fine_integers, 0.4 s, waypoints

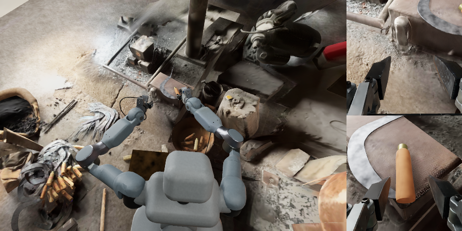R 809 48 383, 73 32 -61, 41 -91 1, 49. L 680 280 437, 79 -7 -61, -9 -100 -1, 54. Camera -121 39 1639, 50 3 -87, 8 -100 1
80858,4843,38253,-26131,-5623,-12900,4884,67985,28001,43713,27847,-1346,13691,5377

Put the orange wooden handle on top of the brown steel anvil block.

74017,3191,43981,-26048,-5578,-12750,5008,67983,27996,43705,27768,-1332,13691,5436
